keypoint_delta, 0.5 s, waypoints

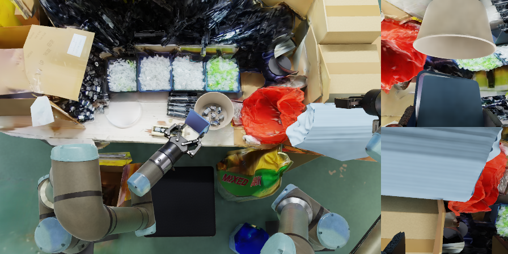R 501 986 385, -15 90 41, -98 -10 -14, 87. L 17 1200 352, 63 26 73, -77 6 64, 70. Camera 1396, 0 96 29, 100 0 0

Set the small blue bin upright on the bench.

R374556623361526412428426339 L500500500530497475470503525
